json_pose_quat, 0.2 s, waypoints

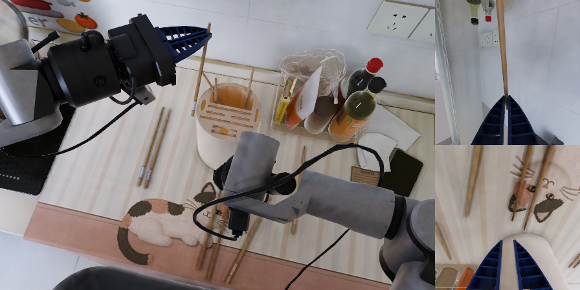R 382 -65 78, 21 4 -98, -10 99 2, 17. L 501 41 436, 65 -74 -15, 74 67 -6, 4. Camera 143 -61 875, 37 8 -93, 21 -98 0
{"right": {"position": [0.382, -0.065, 0.078], "rotation": [0.106, -0.049, 0.993, 0.014], "gripper": 0.017}, "left": {"position": [0.501, 0.041, 0.436], "rotation": [0.585, 0.291, 0.700, -0.287], "gripper": 0.004}}

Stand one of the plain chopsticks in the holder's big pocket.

{"right": {"position": [0.368, -0.054, 0.053], "rotation": [0.055, 0.013, 0.998, 0.004]}, "left": {"position": [0.531, 0.032, 0.444], "rotation": [0.635, 0.274, 0.647, -0.321], "gripper": 0.000}}
